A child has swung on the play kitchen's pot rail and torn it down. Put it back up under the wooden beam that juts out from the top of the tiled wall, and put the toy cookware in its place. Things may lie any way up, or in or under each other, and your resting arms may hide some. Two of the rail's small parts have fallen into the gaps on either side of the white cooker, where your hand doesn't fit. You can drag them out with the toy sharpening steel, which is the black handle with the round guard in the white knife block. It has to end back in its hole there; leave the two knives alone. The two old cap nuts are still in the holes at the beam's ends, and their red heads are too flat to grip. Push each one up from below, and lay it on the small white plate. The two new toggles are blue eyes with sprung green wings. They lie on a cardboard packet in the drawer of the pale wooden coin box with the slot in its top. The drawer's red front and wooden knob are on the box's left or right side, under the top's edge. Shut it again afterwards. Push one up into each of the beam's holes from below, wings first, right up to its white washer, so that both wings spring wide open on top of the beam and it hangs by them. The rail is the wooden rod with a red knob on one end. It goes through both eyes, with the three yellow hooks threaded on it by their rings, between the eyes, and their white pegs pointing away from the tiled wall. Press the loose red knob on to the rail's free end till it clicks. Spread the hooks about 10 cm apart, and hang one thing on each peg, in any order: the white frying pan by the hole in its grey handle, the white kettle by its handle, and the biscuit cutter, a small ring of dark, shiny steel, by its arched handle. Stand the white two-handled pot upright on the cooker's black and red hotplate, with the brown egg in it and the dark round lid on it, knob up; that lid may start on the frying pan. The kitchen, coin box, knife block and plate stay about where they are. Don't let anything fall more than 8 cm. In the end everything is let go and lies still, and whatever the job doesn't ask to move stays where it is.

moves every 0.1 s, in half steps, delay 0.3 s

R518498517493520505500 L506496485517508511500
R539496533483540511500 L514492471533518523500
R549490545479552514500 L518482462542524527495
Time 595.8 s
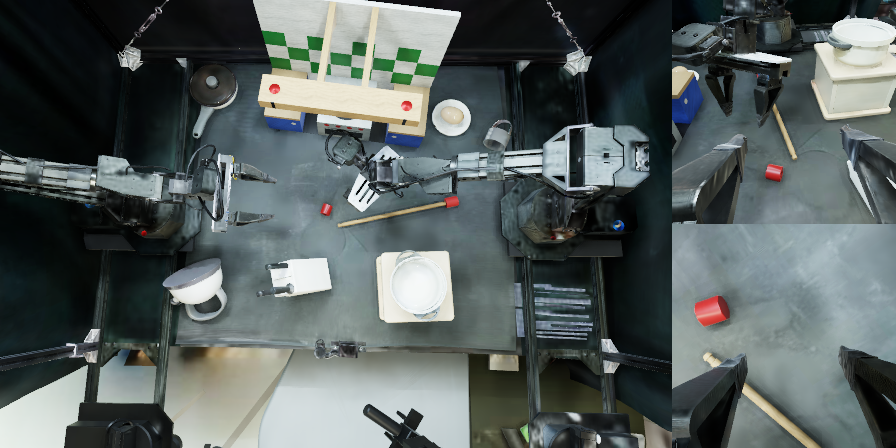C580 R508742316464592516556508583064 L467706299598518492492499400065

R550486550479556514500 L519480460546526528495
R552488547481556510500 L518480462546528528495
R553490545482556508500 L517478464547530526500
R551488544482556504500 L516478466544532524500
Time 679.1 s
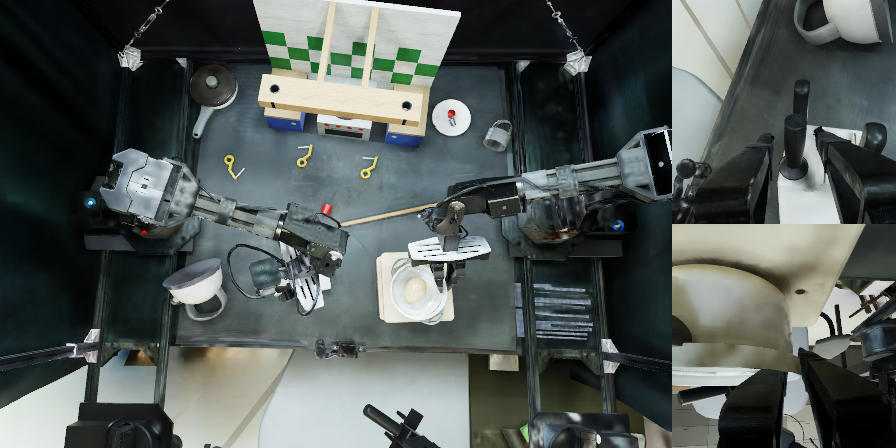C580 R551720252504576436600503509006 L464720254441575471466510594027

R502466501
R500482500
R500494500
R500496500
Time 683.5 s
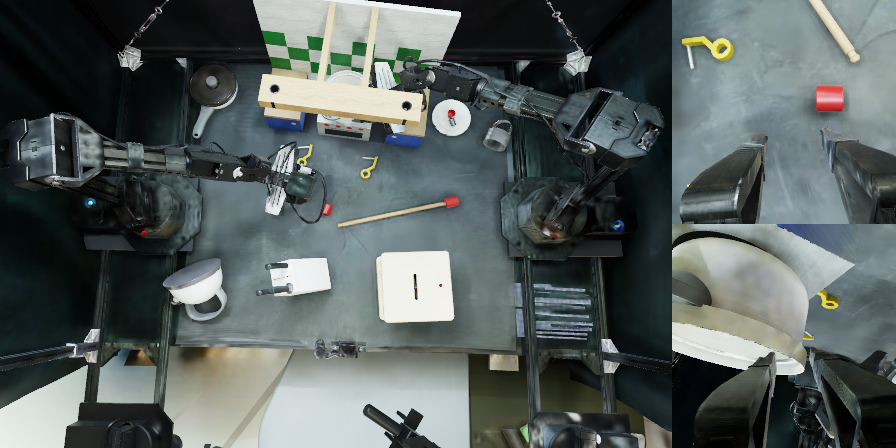C580 R504727354434575502526526407024 L483742315567574500478520404036

R504500505 L415532606514434483505
R504500505 L409528605517436482505
R504500505 L400520600517438482500
R504500505 L396512594518440480500
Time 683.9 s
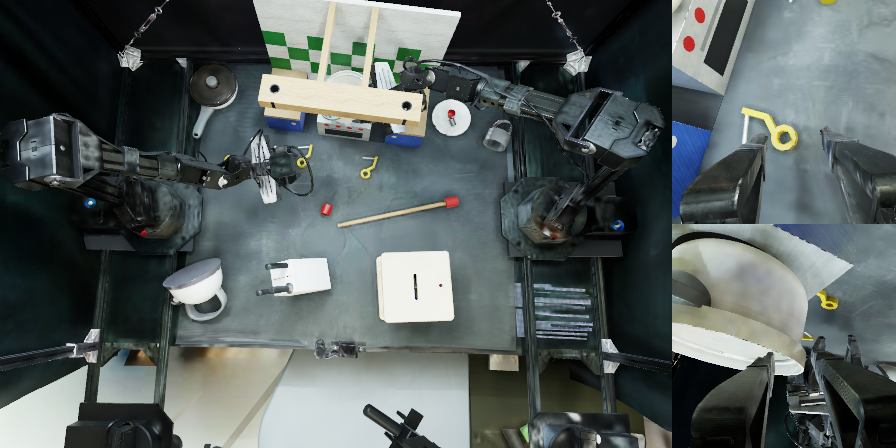C580 R504727354434575502527526407025 L473746333569565533521526406037

R503500506 L389508587516440479500
R504502505 L385504585516440479500
R503500504 L383500577516440479500
L381494572516440479500
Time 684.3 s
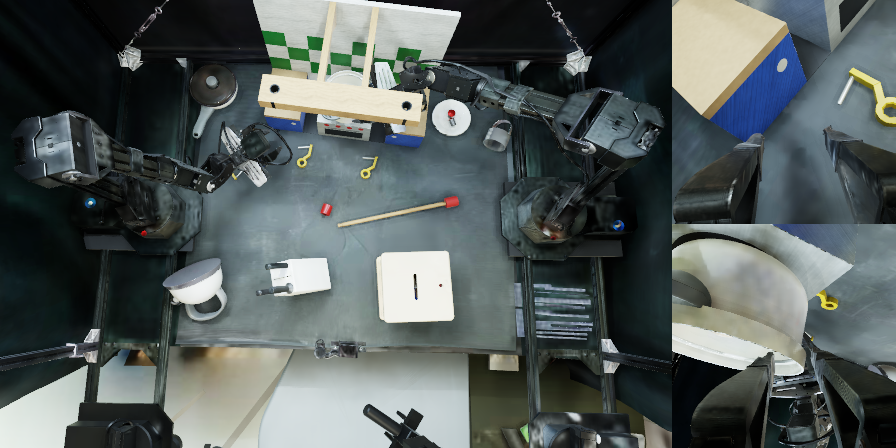C580 R504727354434575502527526407025 L457747350558551563560525424041

R503500504 L379492564515440481500
R503500504 L379492559515440481500
R503500504 L394492549515448485505
L407492541513454489505
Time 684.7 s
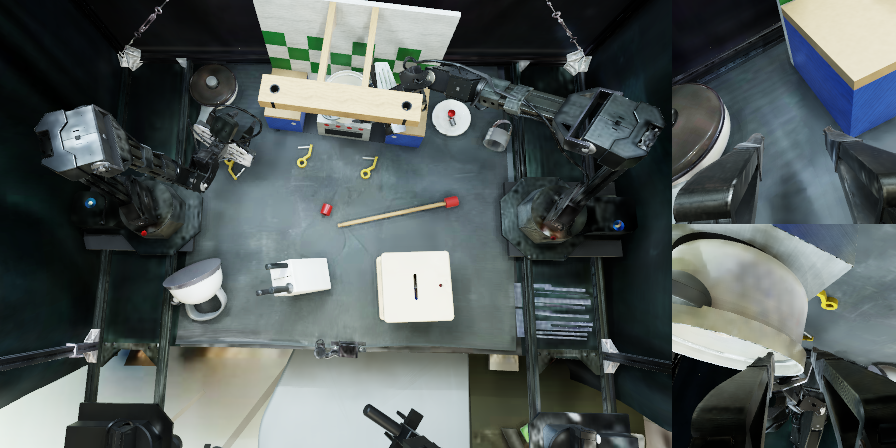C580 R504727354434575502527526407025 L439744364538536585588516455041

L427496529510464494500
L443500521507472499500
L466502511505484503500
L483504507503494504500
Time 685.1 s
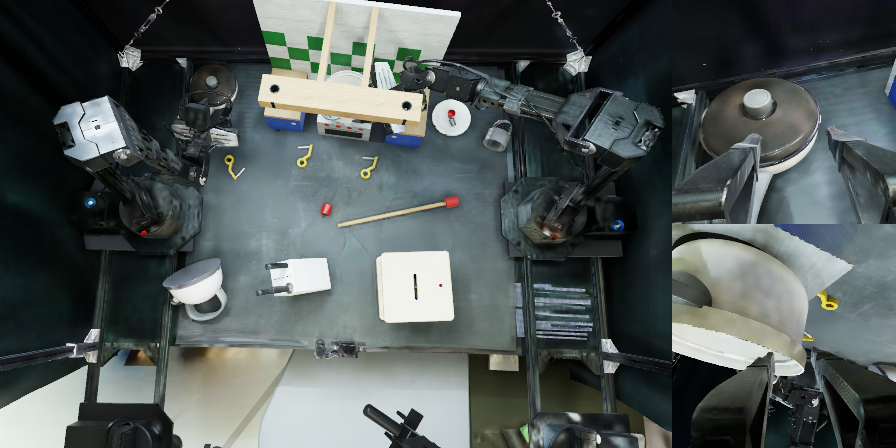C580 R504727354434575502527526407025 L422741373513525596599505486045

L492506502502498505500
L495506502501500507500
L493506501501500507500
L493506501501500507500
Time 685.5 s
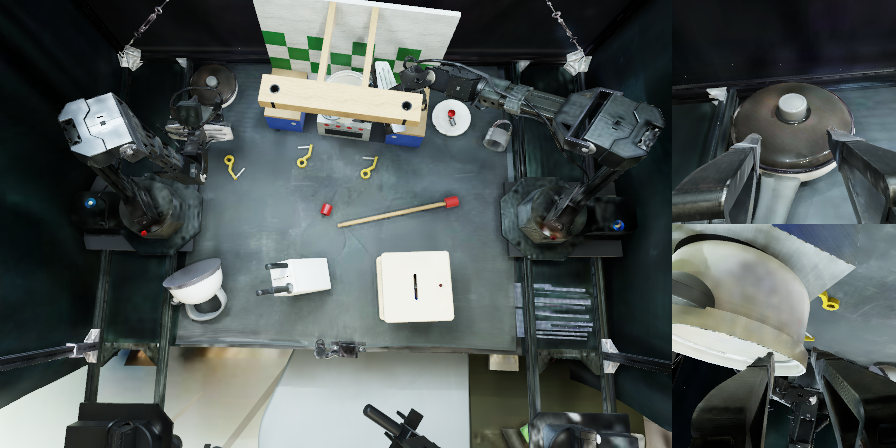C580 R504727354434575502526526407025 L417740375504523597600503495045

L495506502501500507500
L493506501501500507500
L493506501501500507500
L493506501501500507500
L496506500501502507500
L496506500501502507500
L493506501501500507500
L499512527500502504500
L504520555
L500524566
L499524564
L501520548499502506500
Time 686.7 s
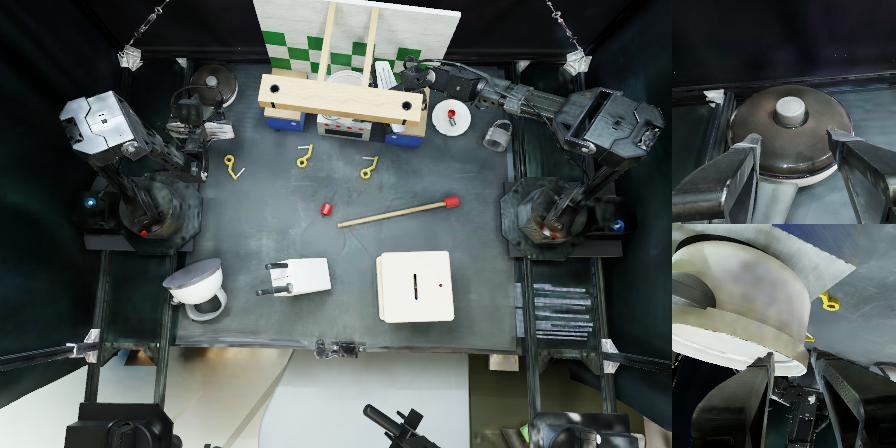C580 R504727354434575502526526407025 L418741377504522597600502495045

L500518537499504506500
L500514521499504506500
L497512510499502506500
L502508501500502504460
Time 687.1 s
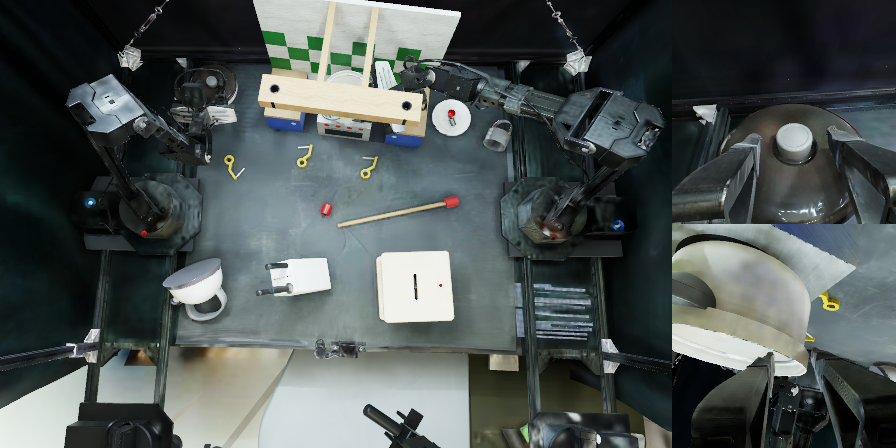C580 R504727354434575502526526407025 L418743388504523597600501496045

L504506500502504505460
L504506497502504505469
L501508498500502504476
L501508498500502504476
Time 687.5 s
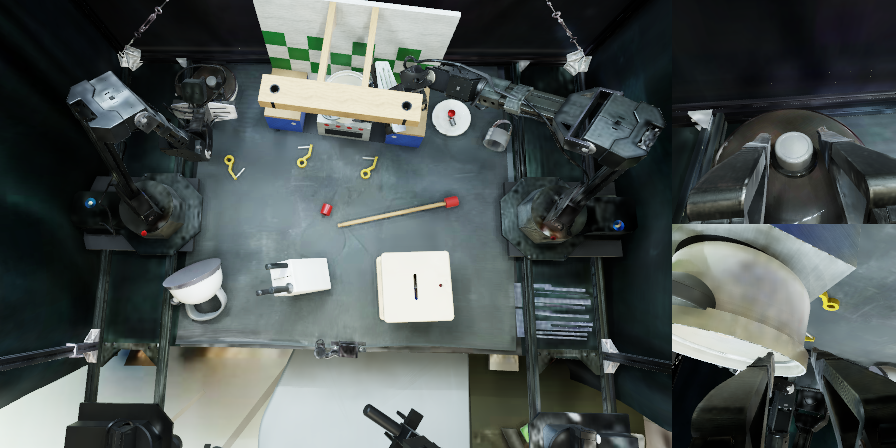C580 R504727354434575502526526407025 L419743389504523597600501495025

L501508498500502504476
L501508498
L501508498
L503508499
L504506500
L503506499
L501508498
L504508497500504504490
L501508498
L501510498499502506490
L501510498499502506490
L501508498
L501508498500504504490
L501508498500504504490
L501508498499502506490
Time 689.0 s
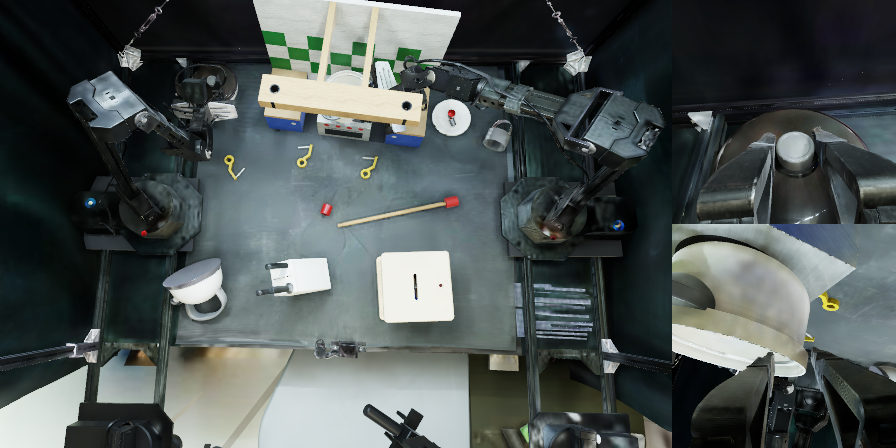C580 R504727354434575502526526407025 L419743390504522597600501496025

L499474497
L500440496500502504490
L504430497502502501490
L504442497
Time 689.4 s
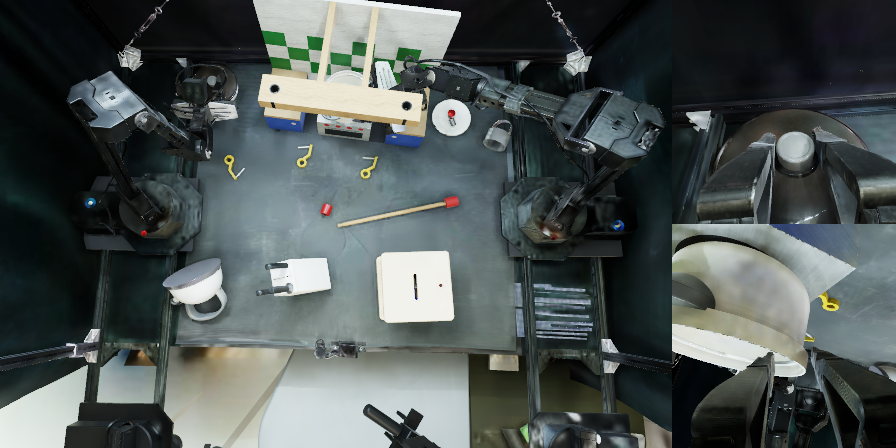C580 R504727354434575502526526407025 L419743390504523597600502495025

L503472499
L504490500
L505500503
L504500502
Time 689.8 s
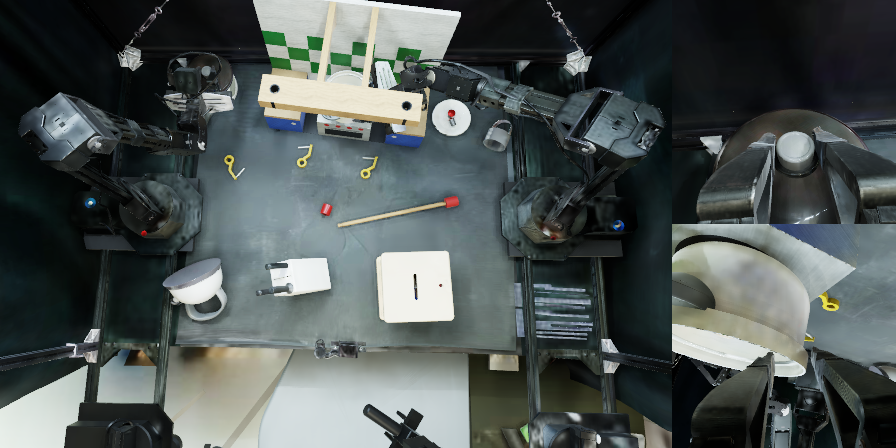C580 R504727354434575502526526407025 L419732390504523597600501496025

L505502503
L504502502
L504504502
L504502502
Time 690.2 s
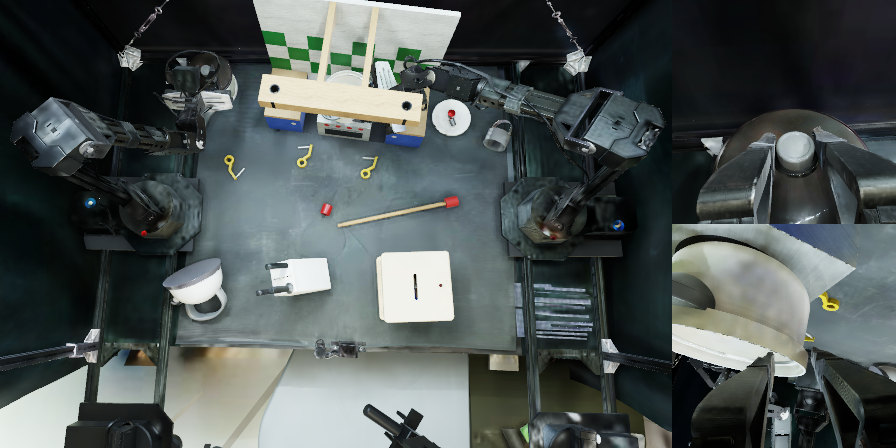C580 R504727354434575502526526407025 L419731389504523597600500496025

L504502502
L504502502
L504504502
L504502502
L504502502
L504502502
L504502502
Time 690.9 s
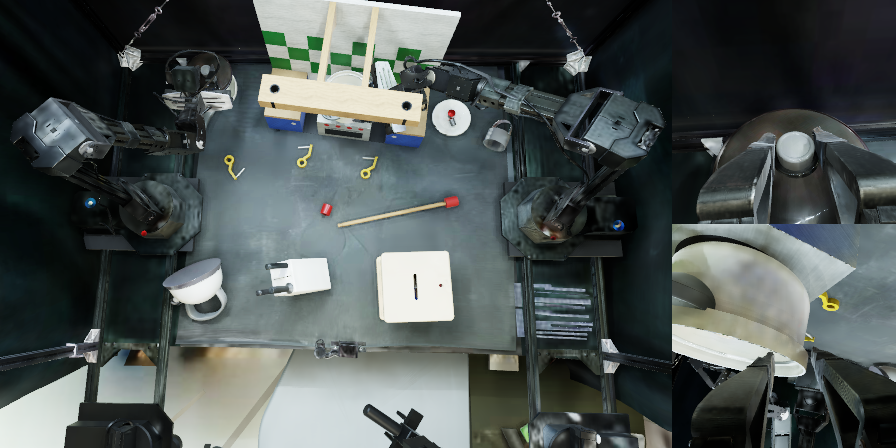C580 R504727354434575502526526407025 L419731389504523597600500496025

L504504502
R525472500 L545492479496520495490
R551448498 L587480458491538488490
R566454467510488494500 L612474445492552482490
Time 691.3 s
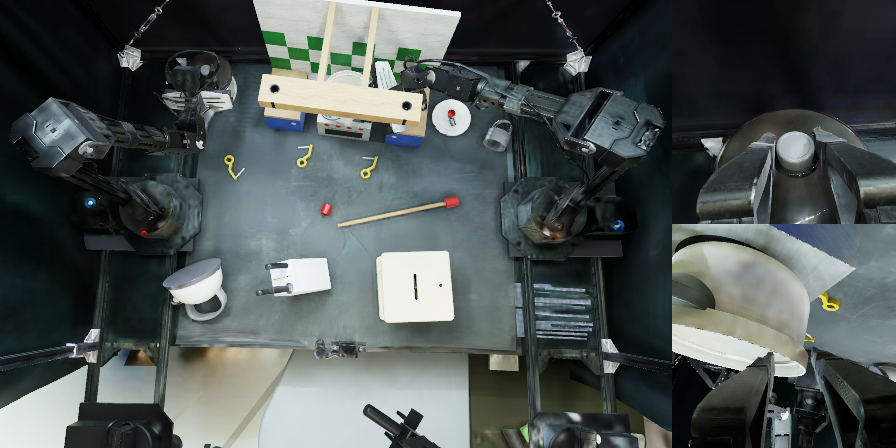C580 R504727354434575502526526407025 L419731389504523597600500496025

R566480433518476485500 L610476441493554480490
R549510402523462478500 L610474448495554479490
R537528386523452474500 L617470452499556481490
R532532383523448474500 L631470456503558486490
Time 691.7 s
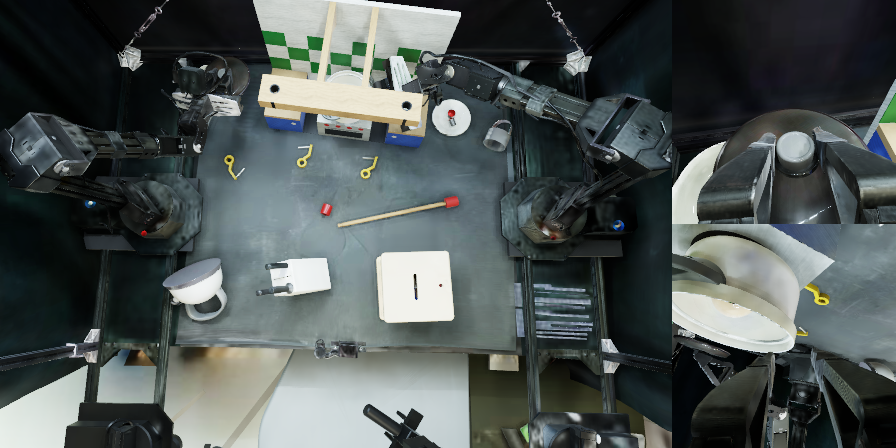C580 R513720352436576503531529410025 L433726383527525593596489475025

R531530389524448477500 L640468460504558489490
R532526392523448478505 L644464465507556492490
R532522395523448478505 L644460469508554493490
R534516400525446479505 L645456472510552499490
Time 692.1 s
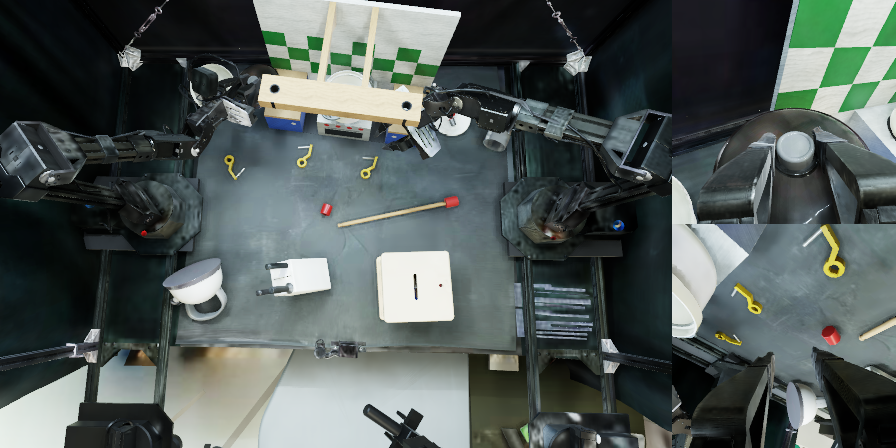C580 R520723333447585498558535426025 L454720375558520579581475446025

R535512403526446482500 L645456472514550503490
R536510408527446485500 L641474475518548512490
R539508412528446486500 L635492478523546520490
R541508417529446489500 L612512486524536522490
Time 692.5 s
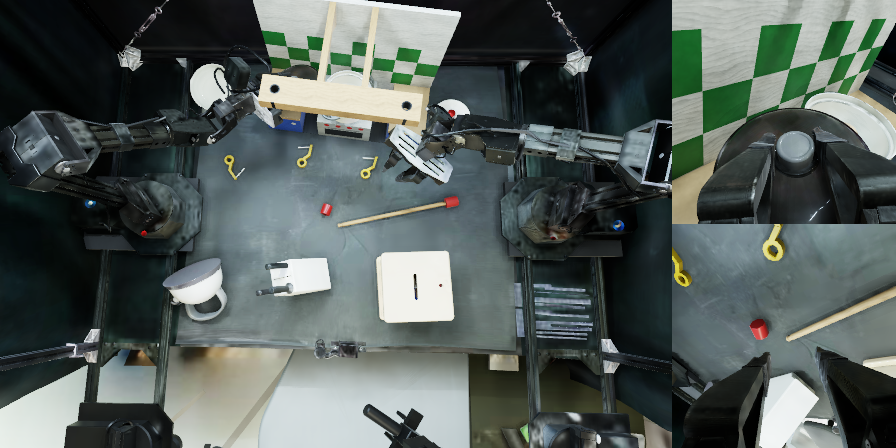C580 R526726315458591496581536454031 L479712370581515557559474424025

R543506421530444491500 L591522493524528522490
R545506426529446493500 L564520496517518519490
R546504429528446495500 L546514500515512515490
R544504435529446497505 L527508501510508508490
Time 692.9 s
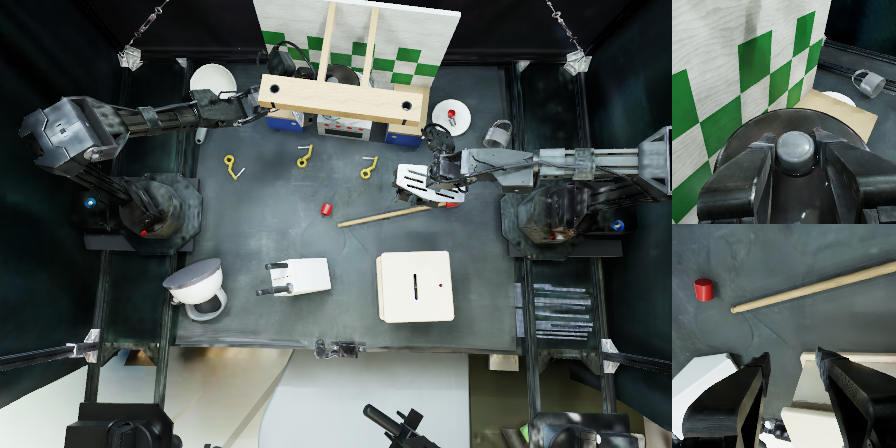C580 R533726300465594499593535489031 L500711367591518538540489409025

R545506438529444497505 L516504500505506503490
R545506443530444500500 L507500499
R546508445529446502500 L502498501501500498490
R546510450530446503500
